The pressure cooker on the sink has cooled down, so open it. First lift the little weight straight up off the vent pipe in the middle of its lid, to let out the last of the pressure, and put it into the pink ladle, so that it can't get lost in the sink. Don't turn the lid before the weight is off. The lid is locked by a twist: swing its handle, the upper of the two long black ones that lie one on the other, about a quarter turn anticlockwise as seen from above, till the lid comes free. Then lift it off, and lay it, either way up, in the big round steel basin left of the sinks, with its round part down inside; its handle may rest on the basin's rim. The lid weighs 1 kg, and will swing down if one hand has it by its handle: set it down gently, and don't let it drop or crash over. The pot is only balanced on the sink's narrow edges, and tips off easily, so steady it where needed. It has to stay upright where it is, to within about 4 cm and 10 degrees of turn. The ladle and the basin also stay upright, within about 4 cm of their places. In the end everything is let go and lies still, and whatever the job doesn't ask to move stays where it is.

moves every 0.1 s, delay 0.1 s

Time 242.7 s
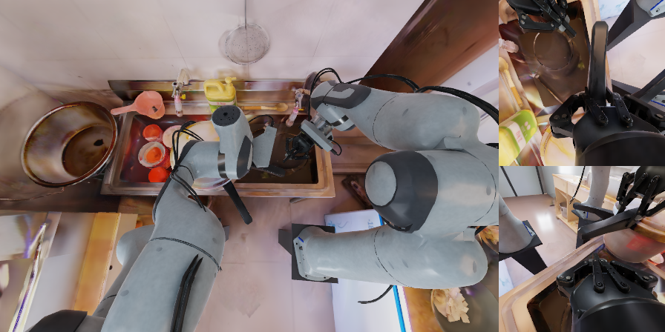C573 R536690308437555445429486569000e574571258 L499682303516599497476500403042e456571201

R540479516515489496526 L504500524499483500490e510496520
R541479516515489496526 L503500526500482500490
R539481515514489496524 L503500525500482500490
R540480516514489496540 L501500528500480500490
R541480516515489496536 L500500531499479500490
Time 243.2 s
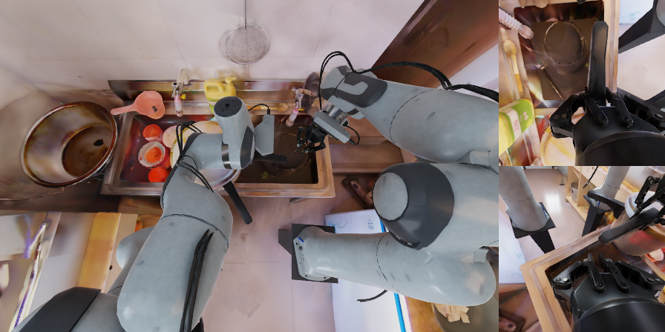C573 R551684315450570449419483556024e574568252 L500682312517599500495501400042e460569208

R539482516514489496528 L499500531499479500490
R540482517515489496540 L497500532499478501490
R541482519515489495540 L495500532499478501490
R540484519515489496532 L494500531499479501490
R528489513511492498523 L492500532499478501490
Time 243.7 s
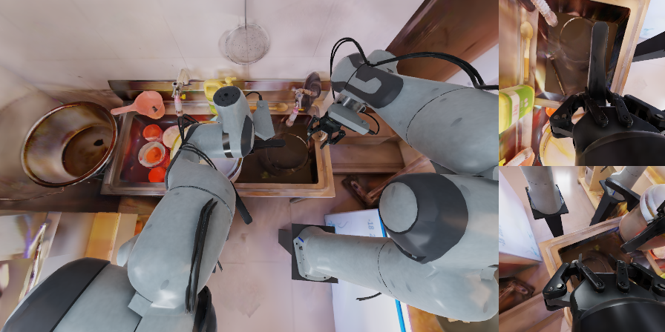C573 R565677322462581455411483543068e575567248 L499682323517598504518501402042e462568216

R517494506507494500514 L491500531499478501490
R508499501505496501505 L490500529499479501490
R505502500503496501500 L493500520499484501490
R504502499503497501500 L493500517499486501490
R503502499503497501500 L494500514499488501490
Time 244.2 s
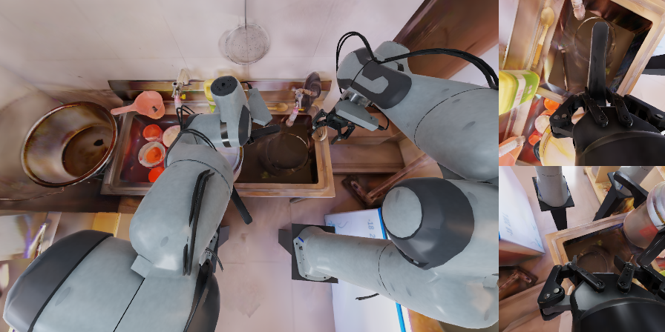C573 R570675324466585459409483538087e575566246 L497682333516598507539500408042e462567224

R503502499502498501500 L494500513499488501490
R502501497 L494500512499489501490
R502501497 L494500511499490501490
R501500497 L494500511499490501490
L494500511500490501490
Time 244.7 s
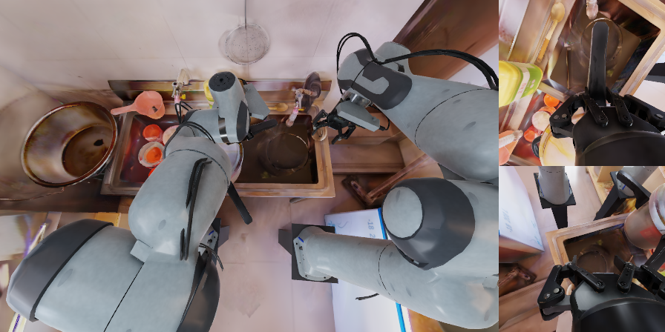C573 R571675324466585459409481536087e575566245 L495682338516598508547500412042e462567228

L495500510500490501490
L496500508500492501490
L498500505500494501490
L499500503500495501490
L499500503500496501490
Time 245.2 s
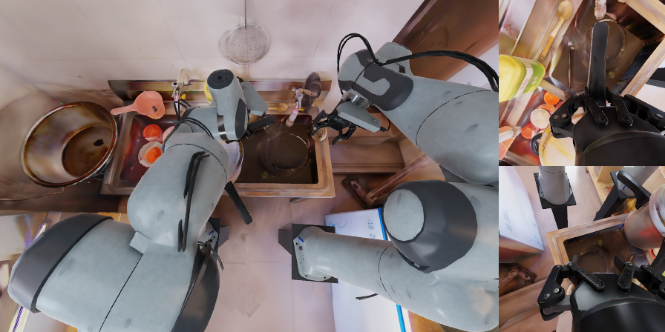C573 R571675324466585460409481536087e575566244 L493682340515598509552499415042e462566229

L499500502500496501490
L499500502500496501490
L499500502500496501490
L499500502500496501490
L499500502500496501490
L499500502500496501490
L499500502500496501490
L499500502500496501490
L499500502500496501490
L499500502500496501524
L499500502500496501524
L499500502500496501524
L497502501499497502517
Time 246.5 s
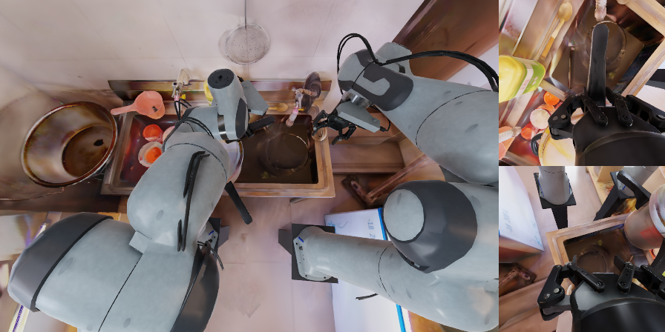C573 R571675324466585460409481536087e575566244 L495682340516598509553499415053e462566230

L493504499499498503509
L492504498
L493503499
L494502499
L495502499
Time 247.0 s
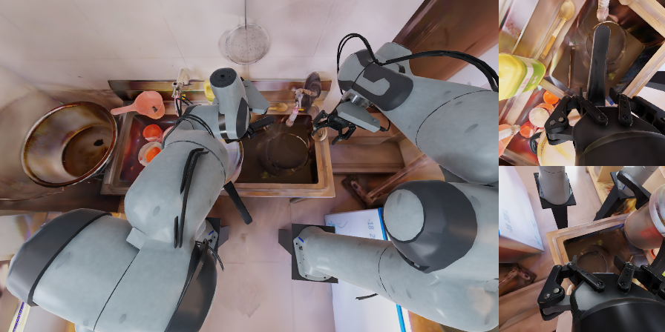C573 R571675324466585460409481536087e575566244 L494682341514599509555500416066e461566231

L496502499
L497501499
L498501499
L495489497
L491477494
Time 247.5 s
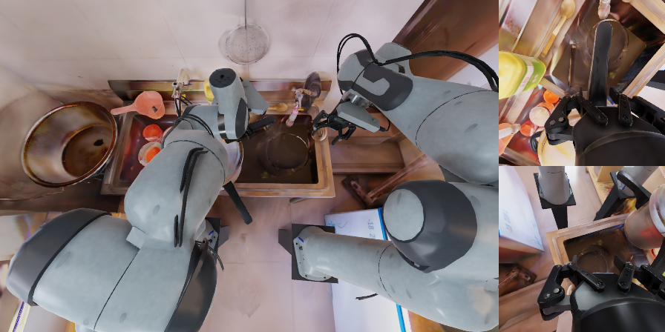C573 R571675324466585460409481536087e575566245 L493682341514599509555500417066e461566230

L484459488500502500500
L480444482500506500500
L480451480501514501500
L482463478502521501500
L485478477501526501493
